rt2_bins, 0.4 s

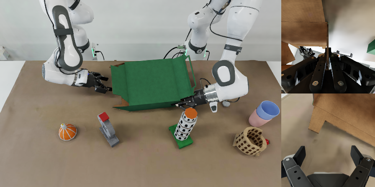R 387 -173 43, -23 79 -57, 92 37 13, 87. L 531 164 65, -6 -84 -53, 95 11 -29, 4. Camera 1045 -31 878, -58 3 -81, 2 100 2

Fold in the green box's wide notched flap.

0 128 128 128 128 127 128 2 128 128 128 128 129 129 255
